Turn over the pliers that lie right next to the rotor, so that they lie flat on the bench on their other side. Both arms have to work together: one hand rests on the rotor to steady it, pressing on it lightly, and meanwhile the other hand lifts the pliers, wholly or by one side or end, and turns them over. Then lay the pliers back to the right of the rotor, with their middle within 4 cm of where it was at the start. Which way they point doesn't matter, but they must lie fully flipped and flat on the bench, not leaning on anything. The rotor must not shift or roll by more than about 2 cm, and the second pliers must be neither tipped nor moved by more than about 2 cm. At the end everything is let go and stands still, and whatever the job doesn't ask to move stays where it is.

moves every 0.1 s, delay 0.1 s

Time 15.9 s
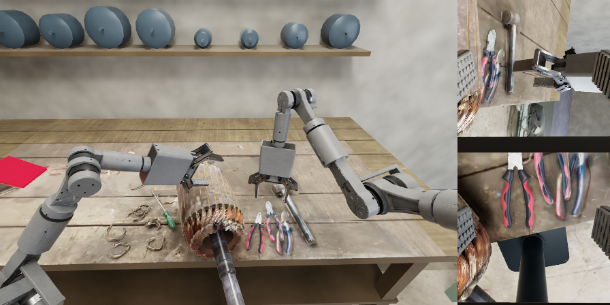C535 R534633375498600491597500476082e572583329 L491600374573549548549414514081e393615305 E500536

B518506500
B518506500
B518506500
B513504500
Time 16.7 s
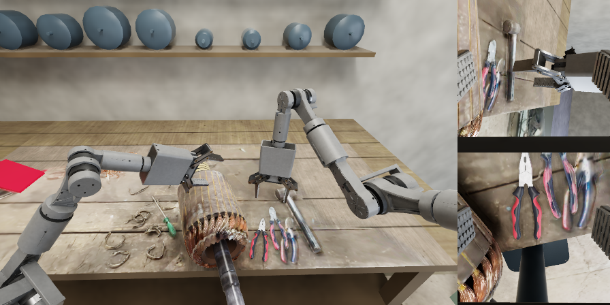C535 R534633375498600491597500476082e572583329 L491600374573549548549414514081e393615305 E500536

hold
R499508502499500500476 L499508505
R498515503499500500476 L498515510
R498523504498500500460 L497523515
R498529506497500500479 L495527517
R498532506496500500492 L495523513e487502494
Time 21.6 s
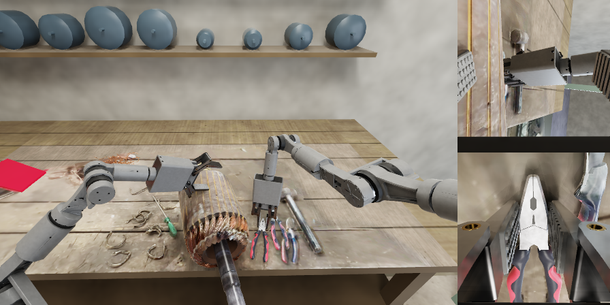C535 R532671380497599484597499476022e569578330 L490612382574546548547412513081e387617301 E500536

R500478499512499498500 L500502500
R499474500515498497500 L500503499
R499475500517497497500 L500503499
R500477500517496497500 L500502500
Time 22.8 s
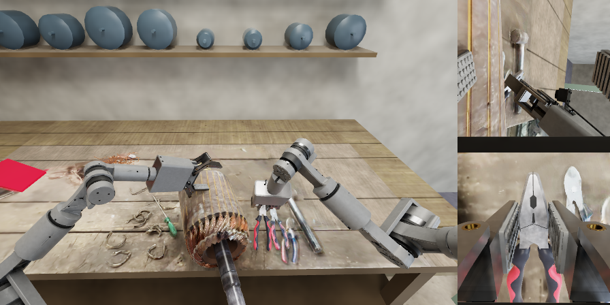C535 R529645380500587550600503494022e591605315 L490612382574546548546412513081e385617301 E500536

R499488499516493502500 L500503499
R499489499516493502500 L499503500
R499491498516494502500 L499502500
R499492499516494503500e531504491 L500502499
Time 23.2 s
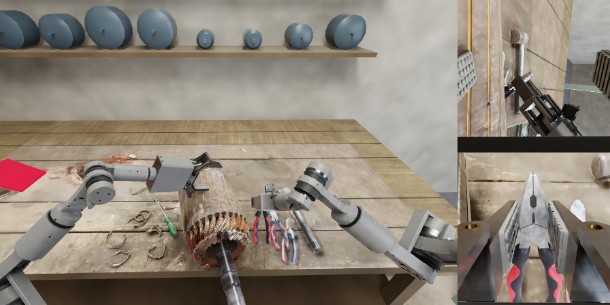C535 R528640380492572569600505506022e601610310 L490612382574546548546412513081e385617301 E500536

R499493498515494504500e533502491 L500503500
R501494499515494503500 L500503500
R500496499516494504500 L500502499
R500498498515494504500 L499502500
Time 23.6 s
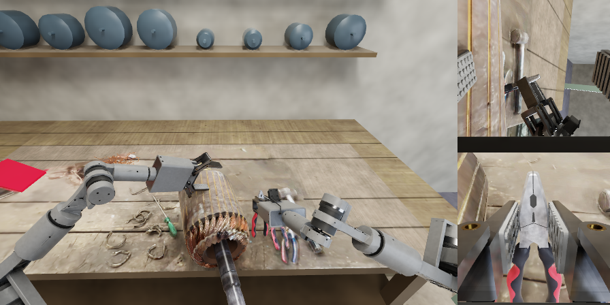C535 R527636381481552583598509517022e612612305 L490612382574546548547412513081e385617301 E500536

R501500497515495504500e526505481 L500503500
R500500498515496505500e523506480 L500503500
R501501499515496505500 L499502500
R501503498515496506500 L500502500
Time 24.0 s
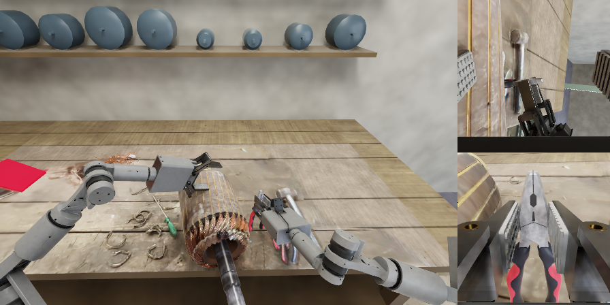C535 R526634380471529591596511526022e622616295 L490612382574546548547412513081e385617301 E500536

R501505497515497506500 L500503499
R501506497515499506500 L499503499
R501507497515500506500 L500502500
R501507497515500505500e487512478 L500502500
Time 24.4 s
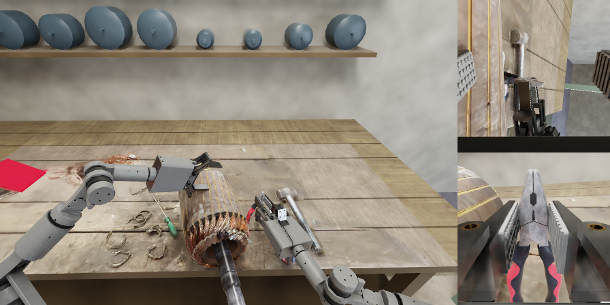C535 R527635380467504594594512533022e624622282 L490612382574546548546412513081e385617301 E500536

R500507498511500503500e487506491 L499503500
R499506498508500502500 L500503500
R500502500504501502500 L500502500
L499502500
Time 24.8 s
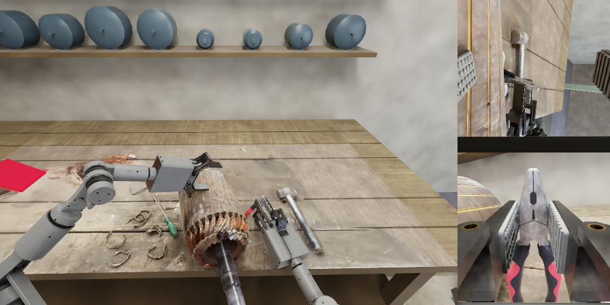C535 R526637379467488593593512535022e619625276 L490612382574546548547412513081e385617301 E500536

L499503499
L500502500
L500502500
L499503500
L499503500
L500502500
L500502500
L499503500
L500503499
L500502500
L500502500
L499503499
R500506499500500500507 L499502500
R500511499 L500502500
R500513500 L500503500
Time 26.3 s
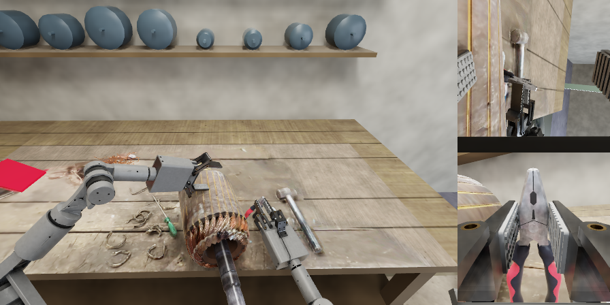C535 R526638379467487594593512534022e618625276 L490612382574546548547412513081e385617301 E500536

R500512499 L500503500
R502509493 L500502499
R505507487 L499502499
R506508483 L499503500
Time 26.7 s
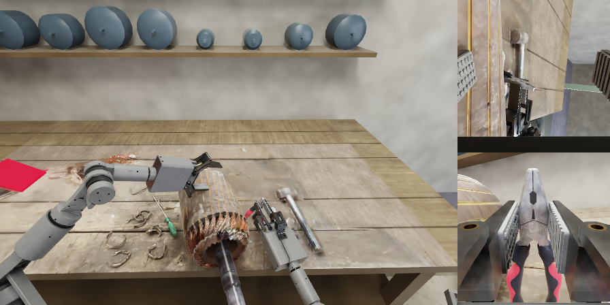C535 R527639378468485593593513534023e617626275 L490612382574546548547412513081e385617301 E500536

R506509481 L500503500
R506512480494499498500 L500502500
R506515479490499496500 L499502500
R506515480487500496500 L500502500
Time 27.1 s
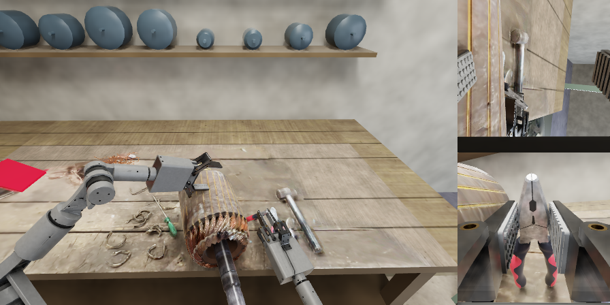C535 R528643370467490594593512534023e621626270 L490612382574546548547412513081e386617301 E500536

R504517481485500494500 L500503500
R502517483484499494500e515494504 L499503500
R501516486485499493500e511493515 L500502500
R499516488486500492500 L500502499
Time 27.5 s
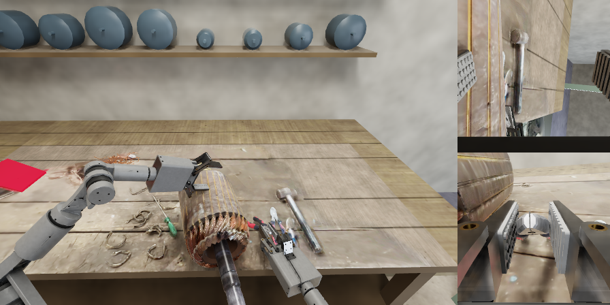C535 R529651362466515593594510533023e627625268 L490612382574546548547412513081e385617301 E500536

R498517489486500491500 L499503499
R497519490487500492500 L499503500
R497517493490501494500 L500502500
R498513495493501495500e493497518 L500502500
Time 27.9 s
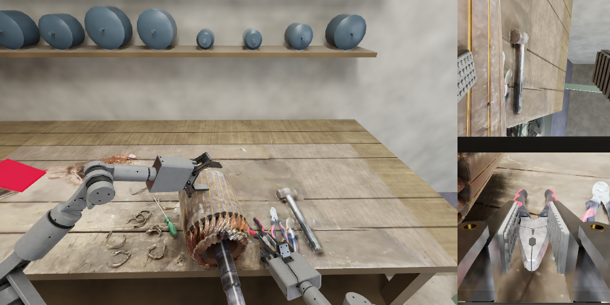C535 R529659358470537588595504531023e627623274 L490612382574546548547412513081e385617301 E500536

R499510496495500497500e495496516 L500503500
R499508498497500497500 L500503500
R500509498498500497500 L499503500
R500508498 L499502500
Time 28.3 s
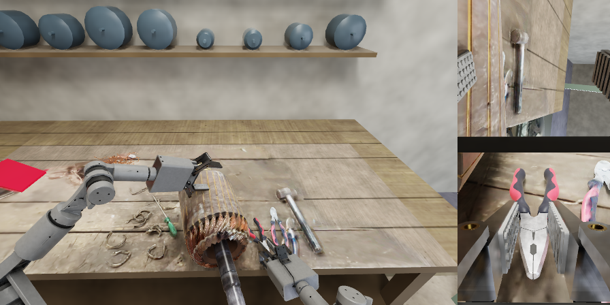C535 R529664356473545585596501530023e625622279 L490612382574546548547412513081e385617301 E500536

R500506499498500499500 L500502500
R500505499e498497509 L500503500
R500505499e498497509 L499503499
R500506499 L499502499
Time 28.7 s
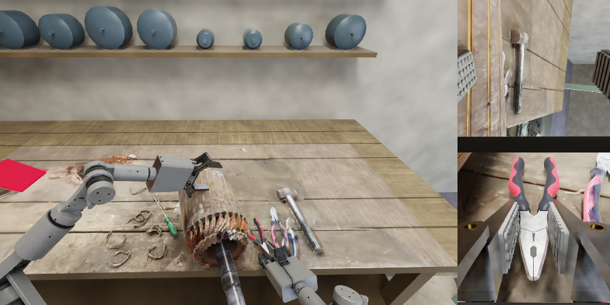C535 R529666356474547584596501529022e624622280 L490612382574546548546412513081e385617301 E500536

R500506499500500499500 L500502500
R500503499 L500502500
L500503500
L500503500
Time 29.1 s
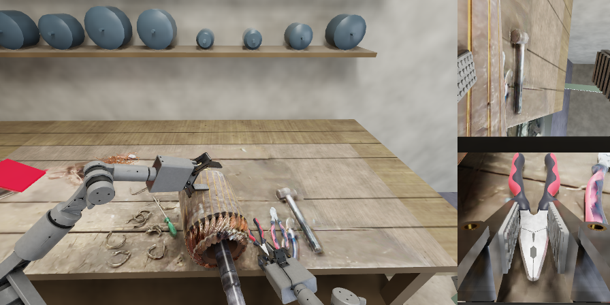C535 R529667356474547585596500529022e624622281 L490612382574546548547412513081e385617301 E500536

L499502500
L499502500
L500503500
L500503500
L500502500
hold
L499502500
L499503499
L500503499
L500502500
R500500500500500500515 L500502500
R500500500500500500515 L500503500
R500500500500500500512 L500503500
L499502500
L499502500
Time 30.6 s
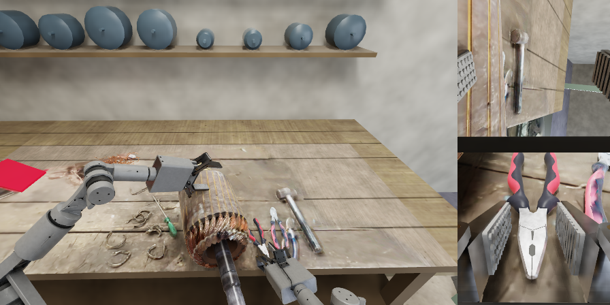C535 R529668356474547584596499530035e624622281 L490612382574546548547412513081e385617301 E500536

L500503500
L500503500
R502489496 L499496500
R503478492499501500500 L499489500
R503468497493503499506 L497481499
R505464503488505497506 L496474499
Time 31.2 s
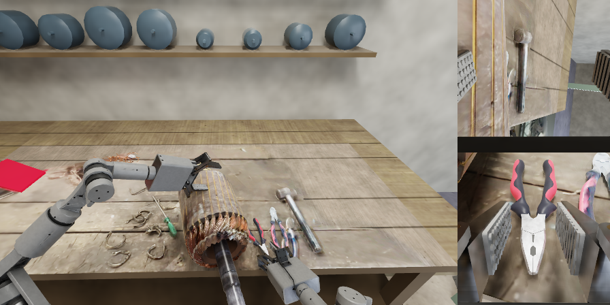C535 R530663353476550583596500528035e623619286 L489612382573549548549414514081e385615303 E500536

R503461511487505498509e474427619 L490470498
R501462515486504496507e471413611 L484469496
R503460521488504495509 L482472496
R502465517487505497507 L484475497
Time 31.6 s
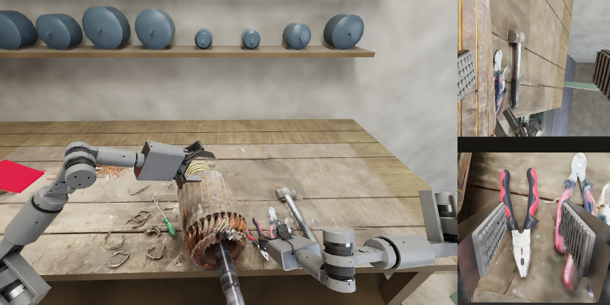C535 R532649356485569571598500520043e615597319 L484601380573549547549414514081e383611308 E500536

R502475512490505498507 L489481498
R502481510493504499505 L492485499
R501491504496502499500e497482511 L496493499
R500497502e499488507 L498498500
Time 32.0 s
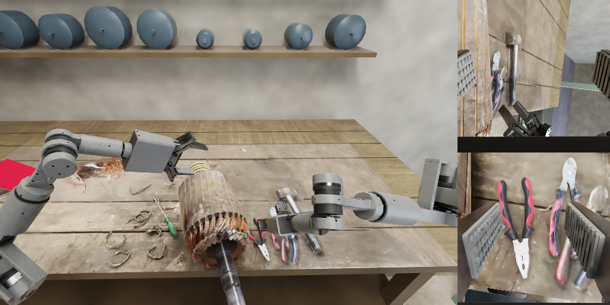C535 R534641360491579561599500514048e611587328 L480594379573549548549414514081e380608311 E500536

hold
hold
hold
hold
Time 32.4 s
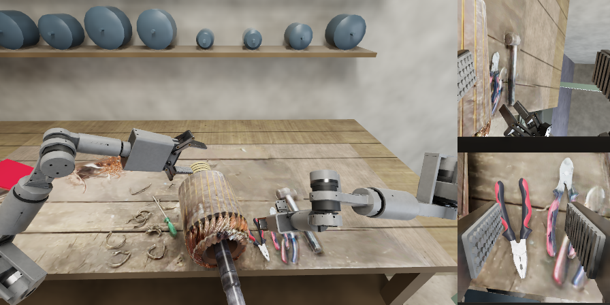C535 R534640360492579561599499514049e610584329 L480593379573549548548414514081e380608311 E500536

hold
hold
hold
hold
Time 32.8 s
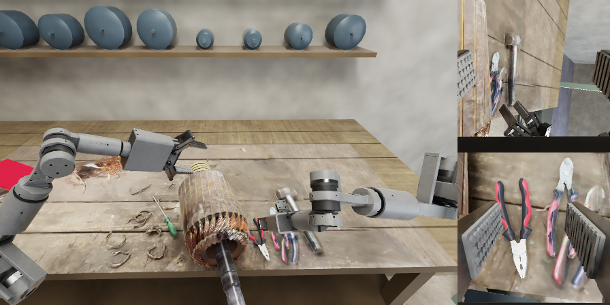C535 R534640360492579561599499514049e610584329 L480593379573549548548414514081e380608311 E500536

hold
hold
hold
hold
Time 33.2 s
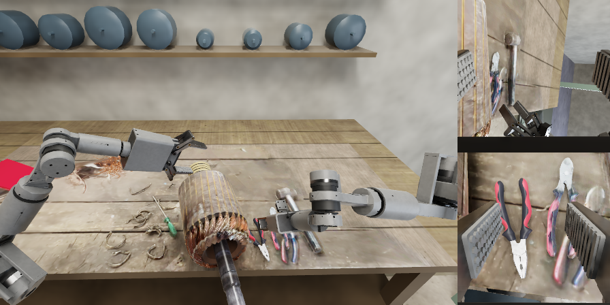C535 R534640360492579561599499514049e610584329 L480593379573549548548414514081e380608311 E500536

hold
hold
hold
hold
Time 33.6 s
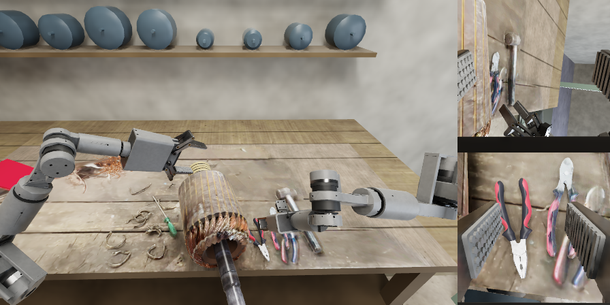C535 R534640360492579561599499514049e610584329 L480593379573549548548414514081e380608311 E500536

done
